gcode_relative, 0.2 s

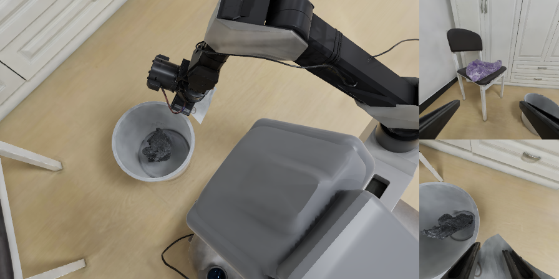R 415 -168 306, 30 -6 -95, 22 -97 13, 27. L 144 342 577, 92 5 -38, 5 -100 -1, 89. Camera 181 37 1117, 13 -18 -97, -80 -60 0

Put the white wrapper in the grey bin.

T1 G91 G1 X13.4 Y23.7 Z3.4 A-0.7 B-1.4 C7.7 S21.2
